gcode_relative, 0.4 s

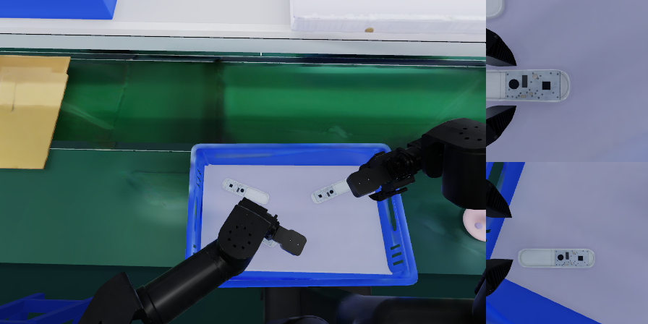R 334 9 149, 0 0 -100, 92 40 0, 47. L 223 312 22, 0 0 -100, -89 46 0, 46. Camera 132 339 869, 34 1 -94, 3 -100 0

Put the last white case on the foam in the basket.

T1 G91 G1 X0.0 Y0.0 Z0.0 A0.0 B0.0 C0.0 S47.8
T2 G91 G1 X-0.7 Y8.4 Z45.3 A0.0 B0.1 C0.0 S47.5
